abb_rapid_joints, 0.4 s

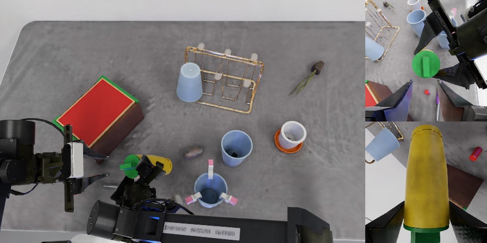R joints 82 112 89 -35 57 -172, 216 125 183, 85 16 -51, -48 63 -61, 55. L joints 3 58 63 -75 46 85, 197 186 242, 26 -70 -66, -96 -11 -26, 34. Camera 1 -6 864, 44 3 -90, 2 -100 -3
T_ROB_R: MoveAbsJ [81.8,112.4,89.2,-35.0,56.7,-171.6], vmax, fine, tool0;
T_ROB_R: g_MoveTo 55.4;
T_ROB_L: MoveAbsJ [3.1,58.0,63.3,-74.8,46.1,85.2], vmax, fine, tool0;
T_ROB_L: g_MoveTo 34.3;

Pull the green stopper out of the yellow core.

T_ROB_R: MoveAbsJ [81.8,112.4,89.3,-35.1,56.8,-171.5], vmax, fine, tool0;
T_ROB_R: g_MoveTo 14.3;
T_ROB_L: MoveAbsJ [2.5,57.4,62.6,-74.0,47.1,84.0], vmax, fine, tool0;
T_ROB_L: g_MoveTo 34.1;
